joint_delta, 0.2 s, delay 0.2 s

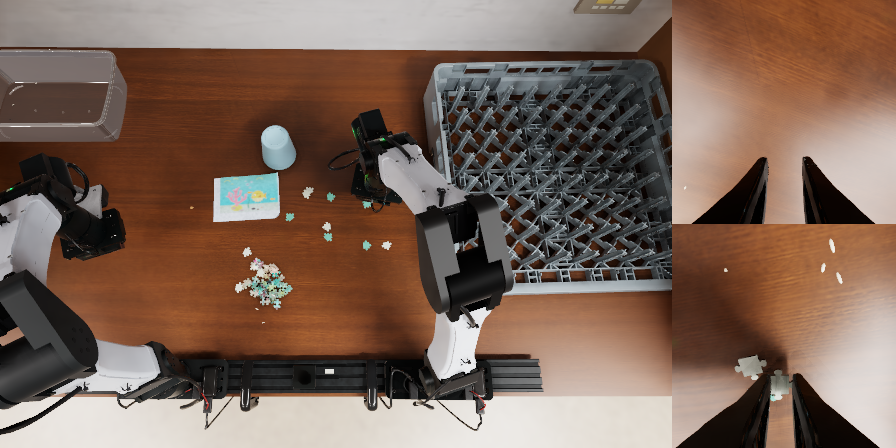R joints 18 116 78 -46 3 29, 375 -140 23, 11 -2 -99, -20 -98 0, 16. L joints 27 94 61 -57 -1 7, 245 378 71, 0 1 -100, 35 -94 -1, 23. Camera 32 -45 885, 30 -1 -95, 0 -100 1

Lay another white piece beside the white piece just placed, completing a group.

R502507500513514501497
